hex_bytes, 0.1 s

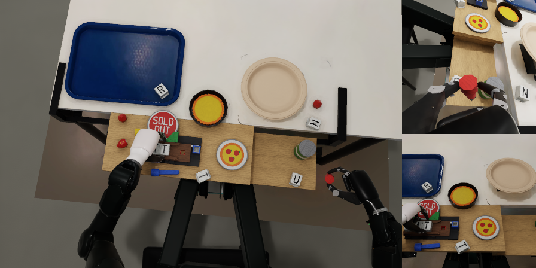R 394 1114 108, -69 68 24, 8 -27 96, 24, tips 0 100 182, 1 140 180, -8 100 123, -30 101 120, -51 110 120. L -131 1188 213, 49 87 -5, 10 0 99, 48, tips 13 98 187, 12 162 185, 14 106 127, 37 110 123, 59 116 121. Camera 1233, 0 98 22, 100 0 0

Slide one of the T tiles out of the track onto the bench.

800800800800800800DE18008008008008008008008008008008008008008008007FC8067FC7F17FD809AD7800800800800800800800800800800800800800800800
